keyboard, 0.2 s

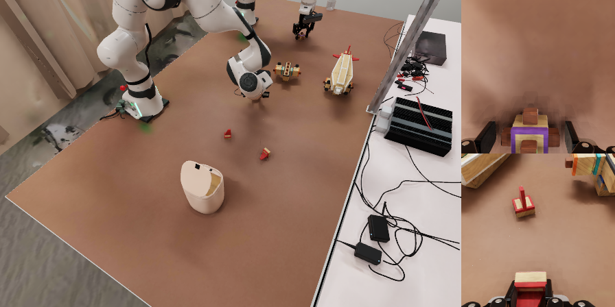R 106 826 1030, 18 71 68, 97 0 -25, 31. L 440 838 1630, -1 100 0, -94 -1 -33, 72. Camera 848, -3 78 62, 100 3 0

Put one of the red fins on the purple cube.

R> x31 L> x4
